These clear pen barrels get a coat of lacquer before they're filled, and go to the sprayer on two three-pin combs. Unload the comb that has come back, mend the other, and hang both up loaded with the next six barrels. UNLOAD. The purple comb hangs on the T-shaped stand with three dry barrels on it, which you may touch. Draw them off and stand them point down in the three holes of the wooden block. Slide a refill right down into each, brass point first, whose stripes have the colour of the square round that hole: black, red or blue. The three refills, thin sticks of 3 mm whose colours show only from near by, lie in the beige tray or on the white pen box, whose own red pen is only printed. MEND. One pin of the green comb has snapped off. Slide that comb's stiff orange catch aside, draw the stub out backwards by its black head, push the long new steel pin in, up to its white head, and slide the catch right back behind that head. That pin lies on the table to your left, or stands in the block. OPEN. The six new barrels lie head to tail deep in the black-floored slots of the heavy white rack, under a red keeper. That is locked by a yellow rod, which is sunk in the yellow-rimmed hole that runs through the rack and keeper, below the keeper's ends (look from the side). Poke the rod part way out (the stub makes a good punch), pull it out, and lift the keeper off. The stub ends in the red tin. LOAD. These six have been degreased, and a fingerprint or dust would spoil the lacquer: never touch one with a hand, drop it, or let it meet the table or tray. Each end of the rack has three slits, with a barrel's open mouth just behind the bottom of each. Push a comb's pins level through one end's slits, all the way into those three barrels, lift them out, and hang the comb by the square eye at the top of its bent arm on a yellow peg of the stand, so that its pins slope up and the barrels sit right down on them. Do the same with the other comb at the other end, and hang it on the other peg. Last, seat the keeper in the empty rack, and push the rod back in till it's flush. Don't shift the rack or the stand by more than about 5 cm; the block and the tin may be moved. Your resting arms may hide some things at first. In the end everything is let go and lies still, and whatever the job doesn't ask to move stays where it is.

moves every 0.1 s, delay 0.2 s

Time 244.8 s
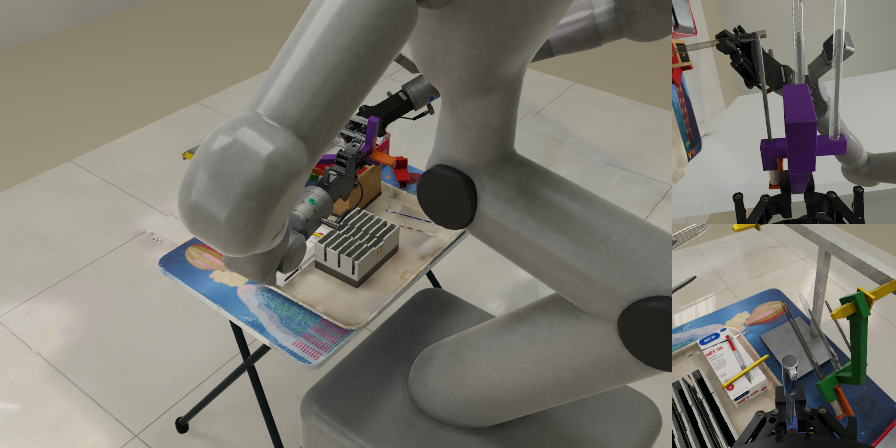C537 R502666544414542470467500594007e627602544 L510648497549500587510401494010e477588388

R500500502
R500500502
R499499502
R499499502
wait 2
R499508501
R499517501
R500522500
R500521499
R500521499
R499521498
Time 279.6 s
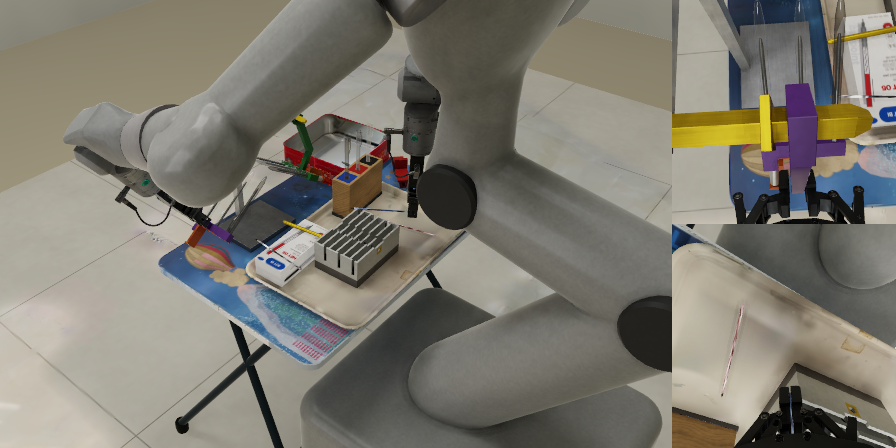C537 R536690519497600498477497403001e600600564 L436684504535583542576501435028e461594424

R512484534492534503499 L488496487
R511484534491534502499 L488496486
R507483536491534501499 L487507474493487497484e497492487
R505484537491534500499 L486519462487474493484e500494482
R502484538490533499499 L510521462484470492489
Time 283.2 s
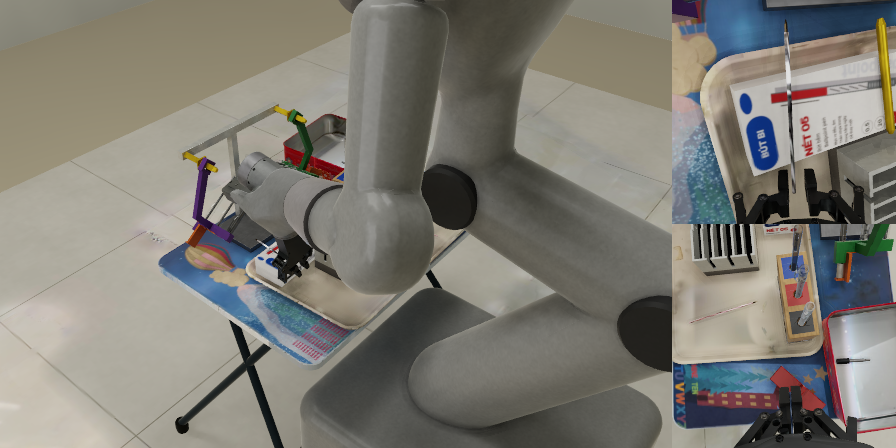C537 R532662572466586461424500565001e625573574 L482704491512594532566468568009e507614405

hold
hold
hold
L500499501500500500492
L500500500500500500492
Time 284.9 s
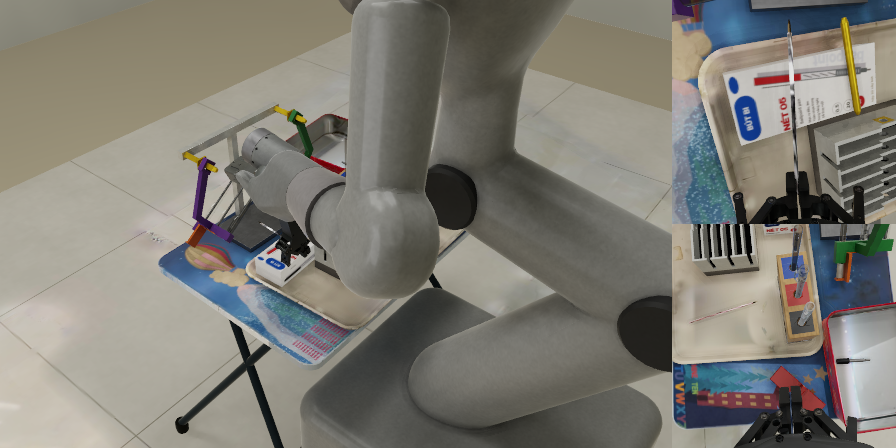C537 R532662572466586461424500565001e625573574 L485694491512594532566469568001e505610399

hold
L503488505506513506499
L505476511512527512499
L507473516513532516499
L508475519513532517499
L510475522513532517499e458478497
L509476522512531519499
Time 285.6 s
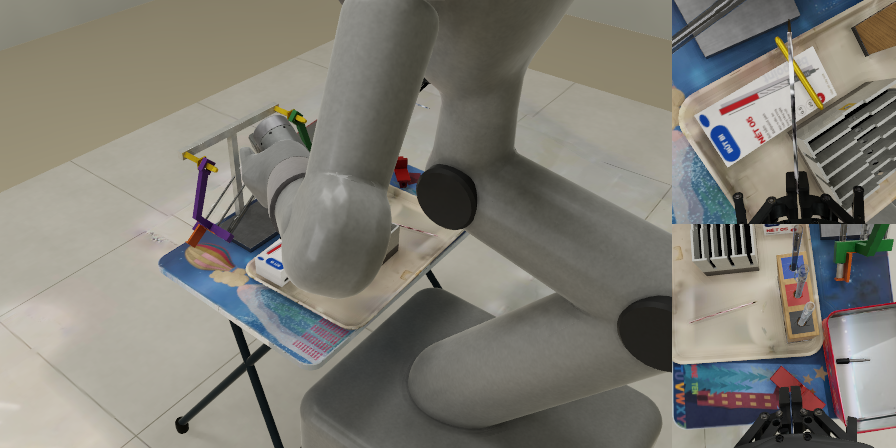C537 R532662572466586461424500565001e625573574 L487684497508589544592476530002e493603394

L510476523512530520499
L511477524512529520499
L510477524512528522499
L511478524512527523499
L512478524511526523499
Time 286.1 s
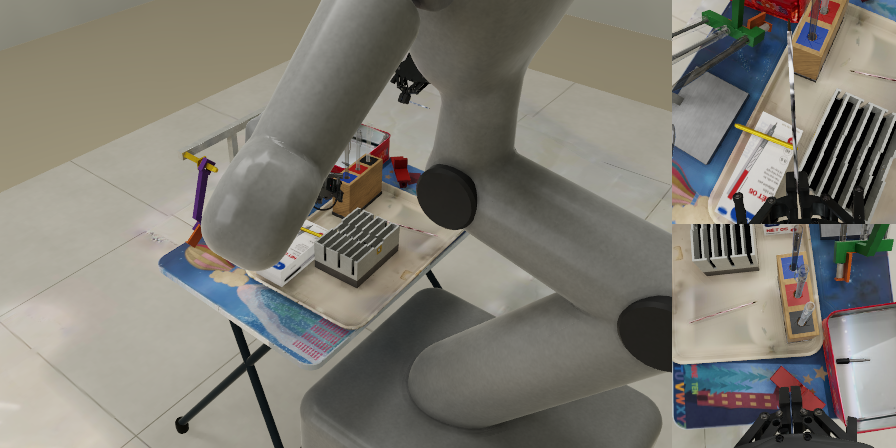C537 R532662572466586461424500565001e625573574 L492673508504580560596513476002e478595395

L511478524510526524499
L511478525510525526499
L512478525511524527499
L514478525510523527499
L513479525509522528499
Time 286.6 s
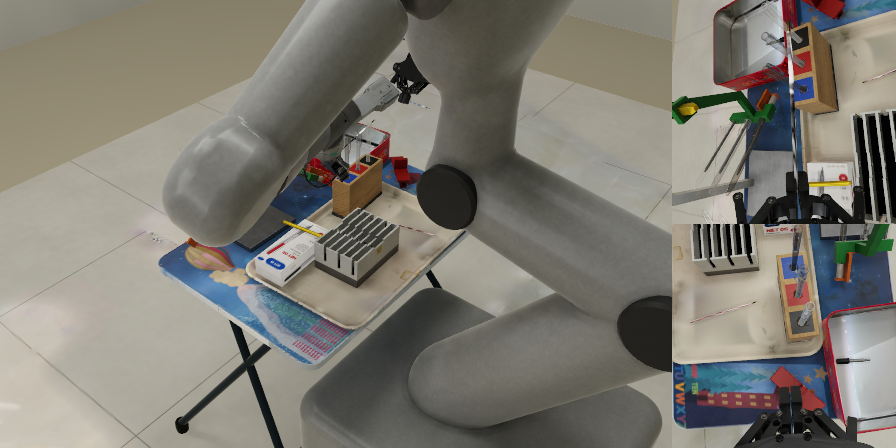C537 R532662572466586461424500565001e625573574 L497661521499568574560559446002e470594402

L512479526509521529499
L512479525509520530499e492504522
L511480525509519531499e493505524
L512481525508518531499
L511481525508516532499
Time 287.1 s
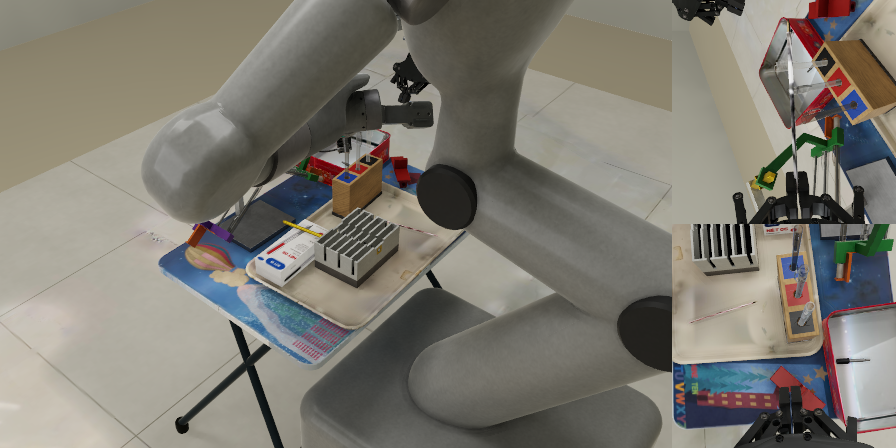C537 R532662572466586461424500565001e625573574 L503651533496553585498585447002e465594413

L511480526508515533499
L507490515504509519499
L502497506501503505499
hold
hold
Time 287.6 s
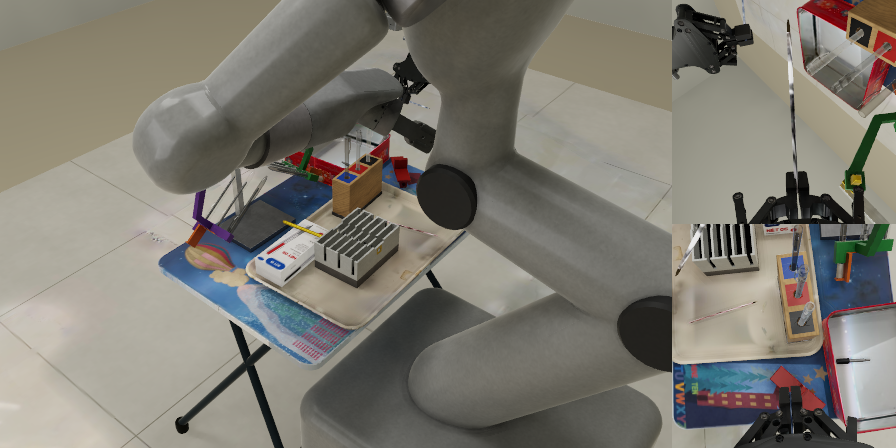C537 R532662572466586461424500566001e625573574 L507644542494542590455580460002e461595425

hold
L504492511503505515499
L509484521506510529499
L512480526507512534499
L511481525507511535499
L512481526507509536499
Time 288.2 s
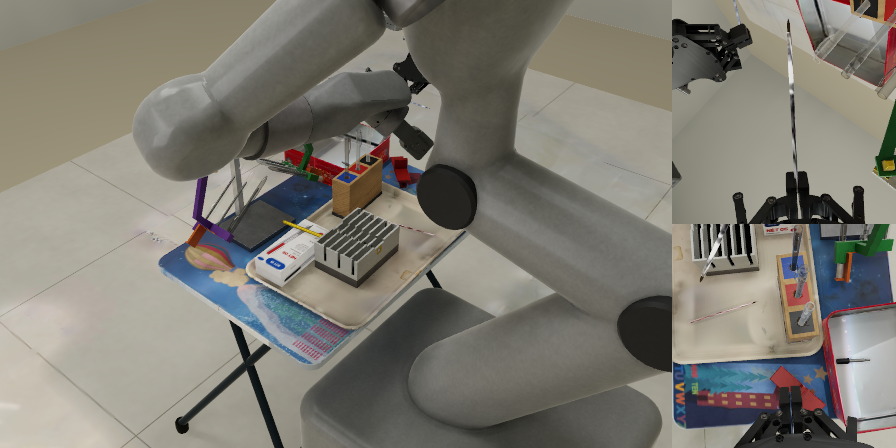C537 R532662572466586461424500566001e625573574 L509639548491533594427562471002e461595434

L512482526506508536499e506502534
L512483527506506536499e508502534
L511485526506504536499
L509491516503503520499
L503497506501501505499
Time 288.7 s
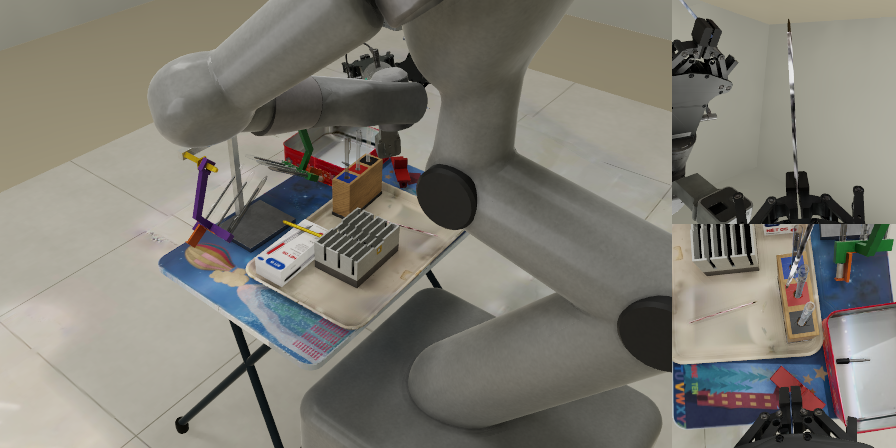C537 R532662572466586461424500566001e625573574 L515630561487515598401505486002e462595449

hold
hold
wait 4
L503509502
L505519504
L504519502
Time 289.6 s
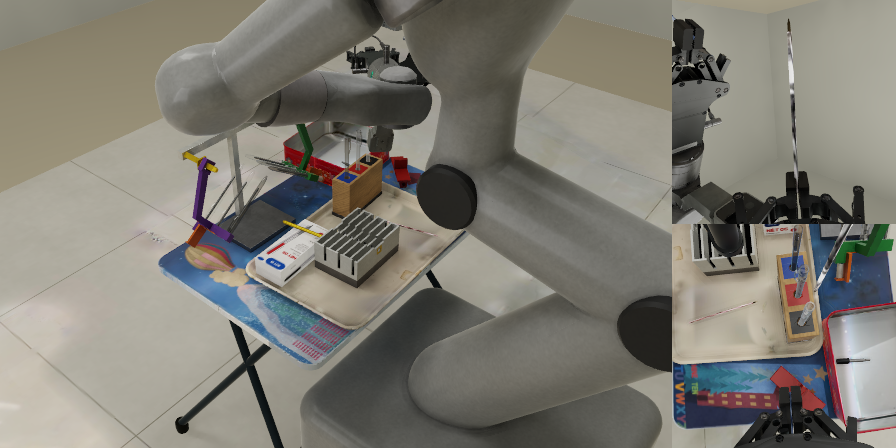C537 R532662572466586461424500566001e625573574 L515630563487513598401500487002e464595454

L501513499
L500506499
L501503499e499498503
Le499497503
hold
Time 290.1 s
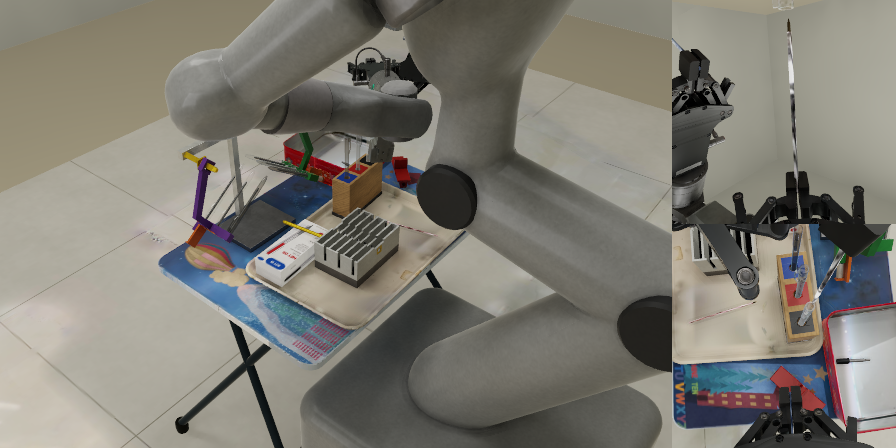C537 R532662572466586461424500566001e625573574 L516635563487514598401500487002e466597455

hold
hold
L500500501
L501500502
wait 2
L499502500
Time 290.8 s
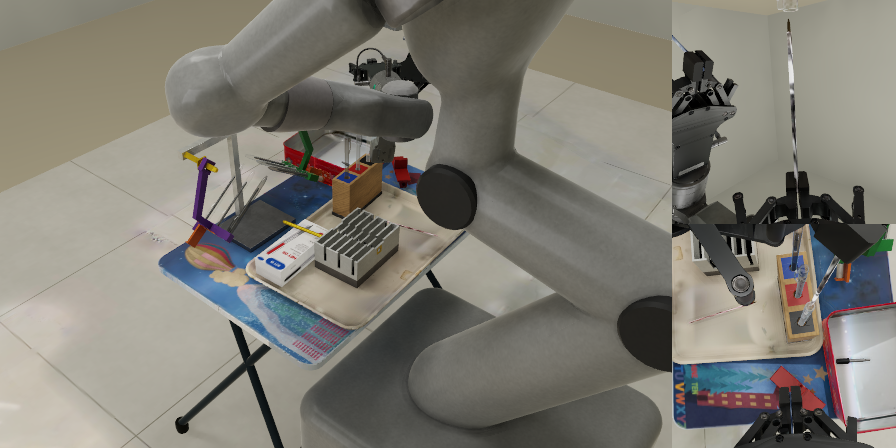C537 R532662572466586461424500566001e625573574 L517635564488514598401500487002e466597456

L499504500
L499505499
L501506499e499497504
L500506499e499496505
L499505500
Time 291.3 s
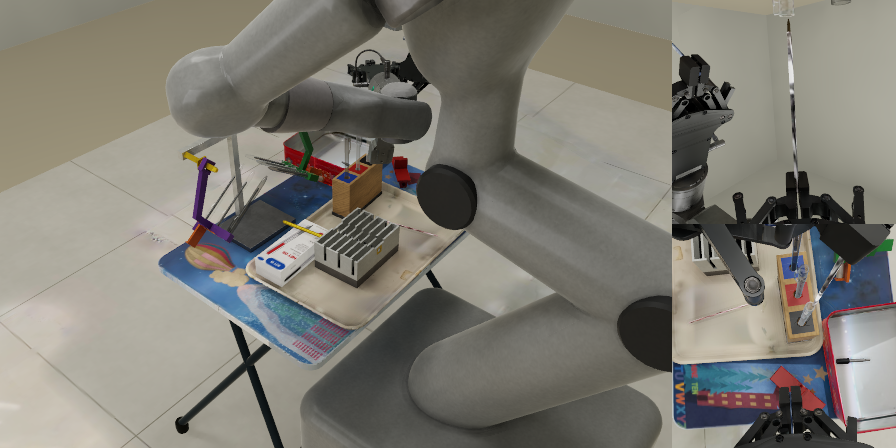C537 R532662572466586461424500566001e625573574 L516637564487514598401501487002e466597456

L499508499
L500512499
L502514499
L502514499
L502509499
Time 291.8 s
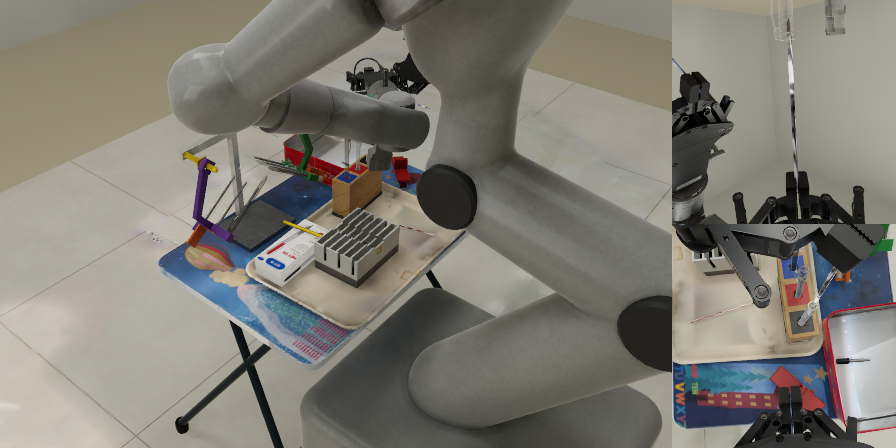C537 R532662572466586461424500566001e625573574 L515641564487513598401500487002e466597458

L502504499e500498503
L502501499e499497504
hold
hold
hold
